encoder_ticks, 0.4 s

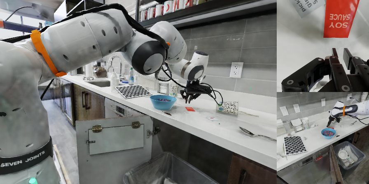R joints -21 65 35 -56 -14 133 -47, 860 36 40, 30 31 -90, -71 70 0, 18. Camera 14 -430 290, 63 74 -21, 77 -64 3
1814,2783,2449,1410,1892,3560,1514,18

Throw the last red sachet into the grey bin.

1820,2795,2445,1423,1891,3562,1514,18
